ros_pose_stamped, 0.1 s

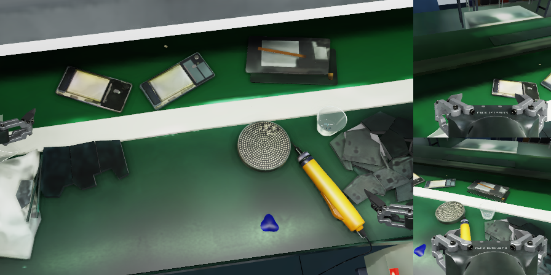R 293 -337 159, 76 23 -61, 29 -96 -1, 102. L 533 348 157, 77 -20 -61, -27 -96 -2, 102. Camera 92 23 1002, 36 -5 -93, -13 -99 0
right_pose: {position: {x: 0.2928, y: -0.3368, z: 0.1592}, orientation: {x: -0.888, y: -0.127, z: -0.436, w: 0.068}}
right_gripper: {position: 0.1018}
left_pose: {position: {x: 0.5335, y: 0.3476, z: 0.1569}, orientation: {x: 0.888, y: -0.128, z: 0.439, w: 0.050}}
left_gripper: {position: 0.1018}

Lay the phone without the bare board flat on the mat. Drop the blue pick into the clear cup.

right_pose: {position: {x: 0.2928, y: -0.3329, z: 0.1553}, orientation: {x: -0.893, y: -0.124, z: -0.428, w: 0.064}}
left_pose: {position: {x: 0.5340, y: 0.3451, z: 0.1539}, orientation: {x: 0.888, y: -0.142, z: 0.434, w: 0.058}}
